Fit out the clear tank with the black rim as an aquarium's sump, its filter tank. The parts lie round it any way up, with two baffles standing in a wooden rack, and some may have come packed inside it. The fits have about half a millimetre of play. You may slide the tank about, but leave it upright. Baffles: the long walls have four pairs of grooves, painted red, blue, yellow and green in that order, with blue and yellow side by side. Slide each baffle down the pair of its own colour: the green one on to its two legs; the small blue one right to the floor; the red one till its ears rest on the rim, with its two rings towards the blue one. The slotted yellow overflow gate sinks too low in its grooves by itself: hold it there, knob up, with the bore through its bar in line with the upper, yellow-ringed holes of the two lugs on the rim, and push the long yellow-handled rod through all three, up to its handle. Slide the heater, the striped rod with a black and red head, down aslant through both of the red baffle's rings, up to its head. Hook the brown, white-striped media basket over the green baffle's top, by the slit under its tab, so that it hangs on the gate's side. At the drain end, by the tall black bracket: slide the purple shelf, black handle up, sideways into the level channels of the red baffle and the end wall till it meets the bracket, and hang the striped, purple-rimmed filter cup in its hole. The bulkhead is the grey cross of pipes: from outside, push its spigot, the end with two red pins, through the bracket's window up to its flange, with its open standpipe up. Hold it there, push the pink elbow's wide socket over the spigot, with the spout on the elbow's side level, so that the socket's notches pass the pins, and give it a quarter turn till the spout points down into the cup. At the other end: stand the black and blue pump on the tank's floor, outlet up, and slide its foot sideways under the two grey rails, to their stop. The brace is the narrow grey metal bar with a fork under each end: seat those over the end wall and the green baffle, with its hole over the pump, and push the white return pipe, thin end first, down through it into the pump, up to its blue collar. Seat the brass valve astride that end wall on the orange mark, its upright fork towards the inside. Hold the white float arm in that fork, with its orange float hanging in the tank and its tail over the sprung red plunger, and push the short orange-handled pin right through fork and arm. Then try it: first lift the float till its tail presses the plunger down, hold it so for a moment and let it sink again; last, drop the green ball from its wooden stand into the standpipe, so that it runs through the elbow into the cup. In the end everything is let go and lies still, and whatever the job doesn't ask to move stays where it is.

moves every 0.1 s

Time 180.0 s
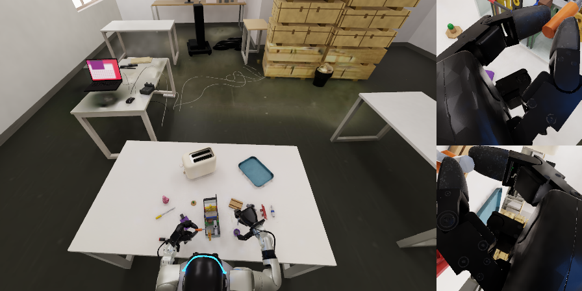C548 R530749340472591529438459567010e558732272 L472741322599494509509488401011e442747253

R466468493492496501493 L490528493489497507493
R460466492490495502493 L494516497495498504493
R456465490488495502493 L496509499498499503493
R460470489487495502493 L498503500
R465477489487495501493 L498503500
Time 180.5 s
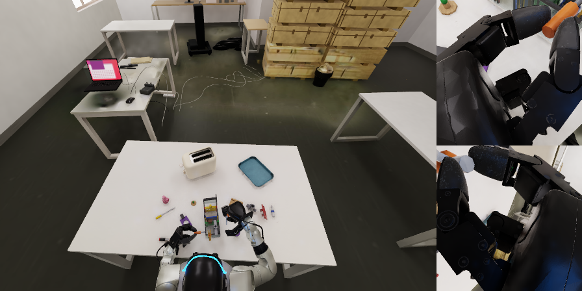C548 R511734337469595510432471567010e555732284 L470748320599500512512480403011e442746251

R468484488486495501493 L498502500
R467487488485495501493 L497502500
R463493484480493501493 L498502500
R460497482476491501493 L498501500
R465507483477491501493
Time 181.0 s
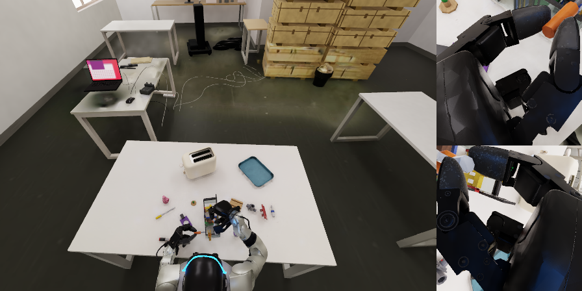C548 R495730331468592479424488564010e547731296 L470748320599502512512479403011e441746251

R472514487480493500493
R485518494489497500493
R493518499496499500493
R498511502
R499503502 Le495498499
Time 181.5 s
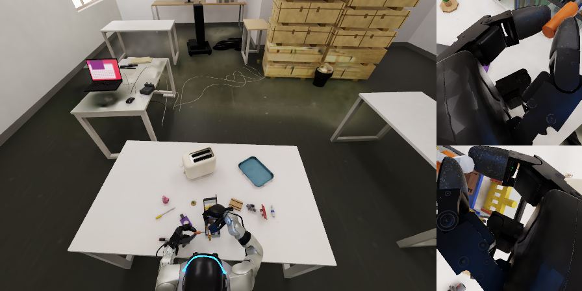C548 R489738328469588463421498561010e543732297 L469748320599502512513479403011e441746251

R499498503 Le495498499
R499498503 L502499499
R499498503
R499497503
R500498502
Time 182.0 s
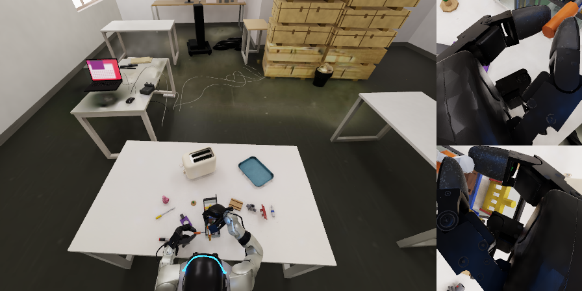C548 R489738328469588464421498562010e543733297 L470748320599502512512479403011e440745250

R500498501
R500498501
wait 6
R500500500500500501493
R499501500500500502493
R499504500
R499507499
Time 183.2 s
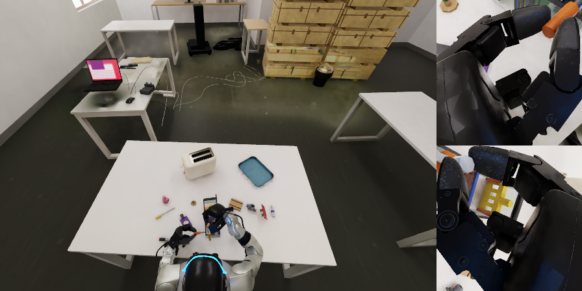C548 R489738328467588466422495562010e543733297 L470748320599502512512479403011e440745250

R500509499
R500509499
R500510499
R500511500
R500508500
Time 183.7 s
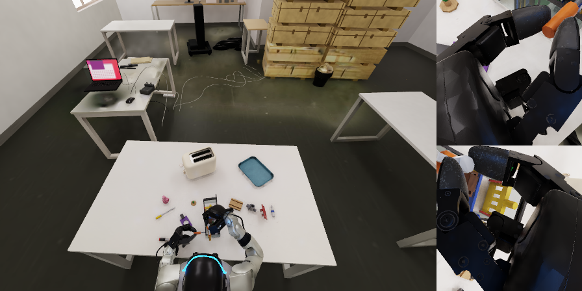C548 R489740328467588466422494562010e543734296 L470748320599502512512479403011e440745250

R500505500
R500503499
R500503499
R500503499
R500503499
R500502499
hold
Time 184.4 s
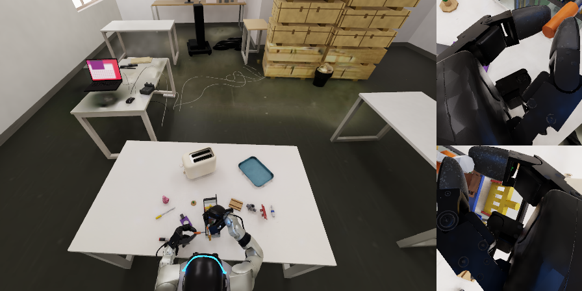C548 R489741328467588465421495562010e543734295 L470748320599502512512479403011e440745250

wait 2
R500504500 L502500501
R500507500 L504500501
R500507500 L504500501
R500503500 L505500501
L507499502502500500493
